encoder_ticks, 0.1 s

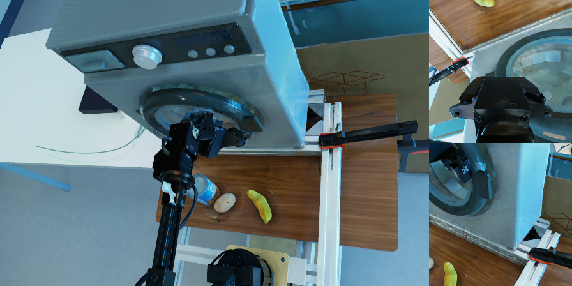R joints 6 -24 30 -4 61 -153, 250 16 263, 42 0 -91, 30 94 14, 50. Camera 7 -250 812, 33 45 -83, 18 -90 -41
2115,1779,2389,2008,2740,308,50

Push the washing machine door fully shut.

2125,1722,2385,2008,2808,311,50
